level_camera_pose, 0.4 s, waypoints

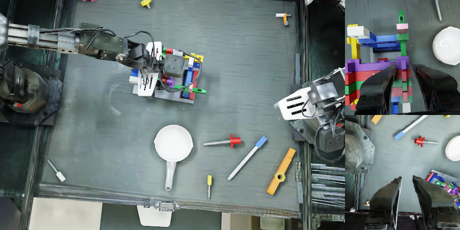R 287 766 188, -12 99 -3, -95 -13 -27, 18. L -13 884 306, 50 86 -8, -17 0 -99, 26. Camera 1031, 0 97 23, 100 0 0
R572692297488599497405487473018 L497721326550586492483500401026

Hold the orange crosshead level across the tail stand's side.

R571693296491600497403490476033 L496719327549587492483501401026
